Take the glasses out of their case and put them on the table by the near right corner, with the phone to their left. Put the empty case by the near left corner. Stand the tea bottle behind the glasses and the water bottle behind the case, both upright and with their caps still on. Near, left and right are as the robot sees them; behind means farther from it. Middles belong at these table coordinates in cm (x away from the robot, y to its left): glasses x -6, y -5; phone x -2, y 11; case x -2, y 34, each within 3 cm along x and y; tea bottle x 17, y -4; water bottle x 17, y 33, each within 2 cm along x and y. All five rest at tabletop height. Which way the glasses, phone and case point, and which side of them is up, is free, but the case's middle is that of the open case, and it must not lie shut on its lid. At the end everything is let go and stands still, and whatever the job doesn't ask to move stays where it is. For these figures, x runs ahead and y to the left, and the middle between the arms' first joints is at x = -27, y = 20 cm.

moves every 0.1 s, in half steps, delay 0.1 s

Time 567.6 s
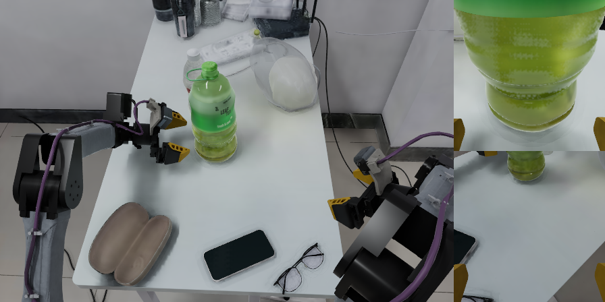C551 R558660353436550558569503573094 L470682409596526513513499401093

R517476460491502491500 L499514492
R515480465491502491500 L499514492
R511482467493502493500 L499514492
R510480471493500493500 L499514492
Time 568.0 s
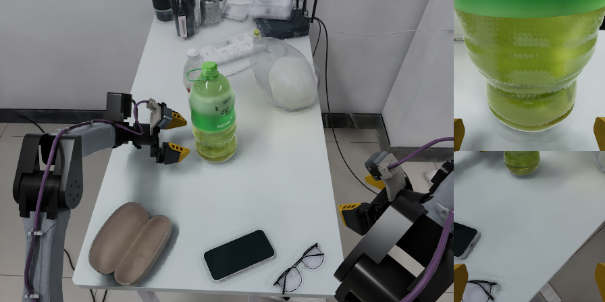C551 R561658350438552559571503571094 L470682409596526513513499401093

R510482475495500492500 L500514494
R512484477495500490500 L500514494
R514488479495500490500 L500514496
R510486481495500492500 L500510496
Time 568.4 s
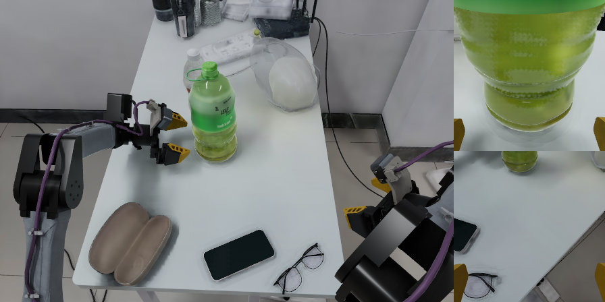C551 R563658348440553560572502570094 L470683409596525512512499401093

R507486483495498492500 L500510496
R501488486496498494500 L498510496
R499488486496498494500 L500510496
R499488488494498497500 L500510496
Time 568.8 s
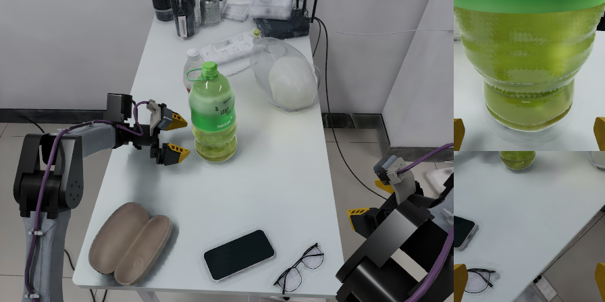C551 R564658347441554561572501569094 L470683409596525512512498401093

R499488488494498497500 L500510496
R499488488494498497500 L500510496
R499490488496498496500 L500510496
R499490488496498496500 L500510496
R499490488494500497500 L500510496
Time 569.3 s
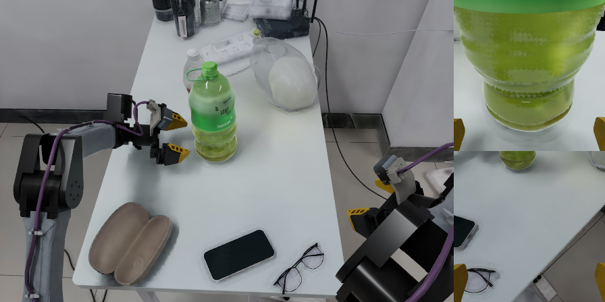C551 R564657347441554560572500570094 L470683409596525512512498401093

R499490488494500497500 L498508498
R499490488494500497500 L500506498
R499490488494500497500
R499490488494500497500
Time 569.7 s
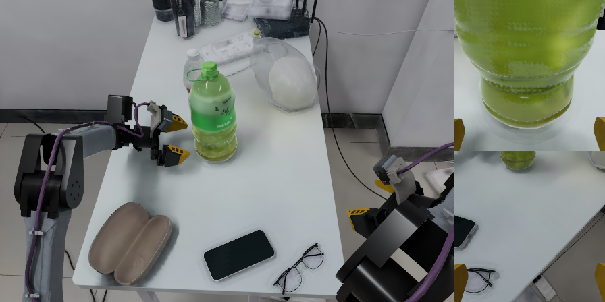C551 R564657347441554560572500570093 L470684408596526511512497401093

R499490488494500497500
R499490488494500497500
R499490488494500497500 L519502514506498501500
R499488488 L541506529514494505500
R499490492 L553506532514494503500
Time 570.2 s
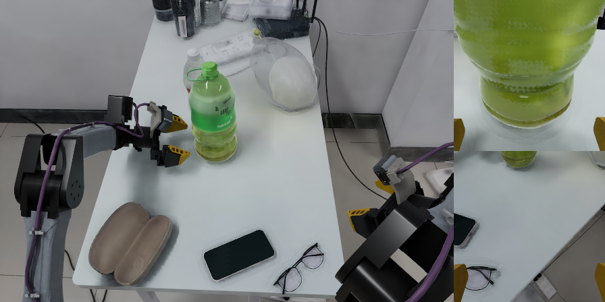C551 R564657346442556559572500570093 L470685409596526512513497401093

R498494494 L559504531512494503500
L564496525510496503500
L564488523510496501500
L550478524512496501500
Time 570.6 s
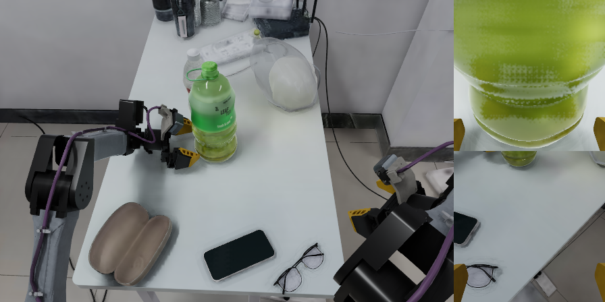C551 R564656346442556559572500570093 L478689409596527511513496401093

L540470523516498501500
L556466497514504499500
L574464474514508499500
L585462463512510499500
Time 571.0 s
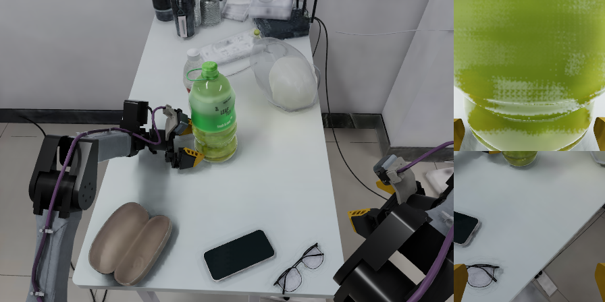C551 R564656345442556559572501570093 L479689410596526513514496401093

L606462445510514499500
L627460429506518498500
L619460434506520496500
L617458430504522496500
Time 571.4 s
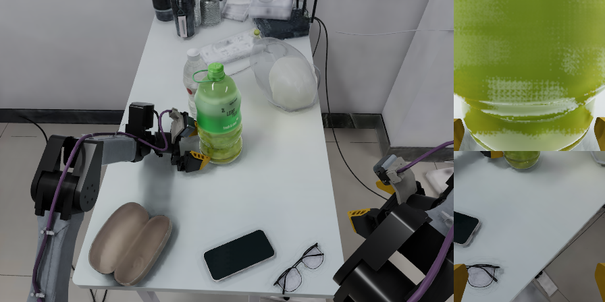C551 R564656345442556559572501570093 L485690407595527513514499401094

L618456426503524494500
L620456424503522494500
L626454419503522494500
L631452415503522494500
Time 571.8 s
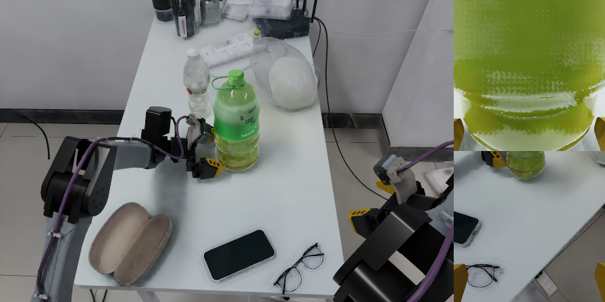C551 R564656345442556559572501570093 L494691402596527509510499400094

L610450427503520494500
L606468425500520496500
L602484425498520498500
L591494430496518498500
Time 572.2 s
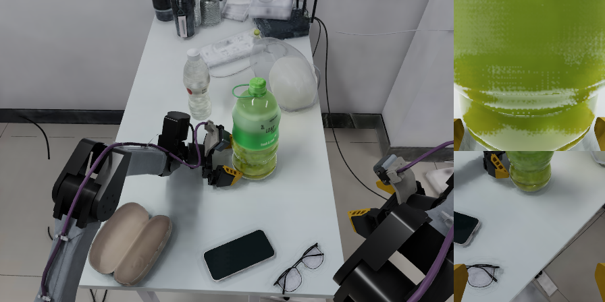C551 R564656345442556559572501570093 L506691395596528504505497400094

L603480433502518496500
L615466434505518494500
L609464439505518494500
L617464432505520492500
